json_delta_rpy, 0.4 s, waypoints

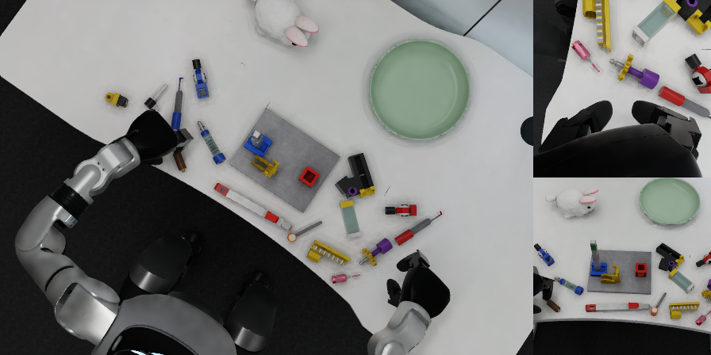R 288 -282 69, 1 34 -94, 100 -2 0, 20, tips -10 61 133, -10 90 131, -47 33 64. L 274 216 33, -11 -14 -98, 86 -52 -2, 23, tips 5 66 124, 7 96 130, 44 39 55. Camera 242 -26 1392, 6 4 -100, 50 -87 0

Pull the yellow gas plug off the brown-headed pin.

{"right": {"position": {"x": 0.2, "y": -0.1, "z": 0.0}, "rotation": {"roll": 0.0, "pitch": -0.1, "yaw": 0.0}, "grip": 0.19, "thumb": {"thumb_x": -0.1, "thumb_y": -0.5, "thumb_z": 0.1}, "index": {"index_x": -0.2, "index_y": 0.6, "index_z": 0.1}}, "left": {"position": {"x": 4.1, "y": -1.8, "z": 5.5}, "rotation": {"roll": -0.5, "pitch": -1.0, "yaw": -0.1}, "grip": 0.31, "thumb": {"thumb_x": -0.2, "thumb_y": 0.7, "thumb_z": -0.2}, "index": {"index_x": -0.2, "index_y": -0.9, "index_z": -0.3}}}
